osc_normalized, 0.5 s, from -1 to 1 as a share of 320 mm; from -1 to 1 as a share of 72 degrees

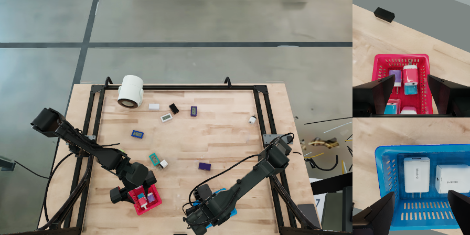R -265 -113 87, 0 0 -100, 39 -92 0, 52. L -225 170 89, -56 -28 -78, -45 89 0, 53. Camera -292 21 1027, 43 0 -91, 0 -100 0

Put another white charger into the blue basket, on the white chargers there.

[0.043, 0.018, 0.007, 0.000, -0.001, -0.019, -0.34, 0.000, 0.000, 0.000, 0.000, 0.000, 0.000, -0.35]
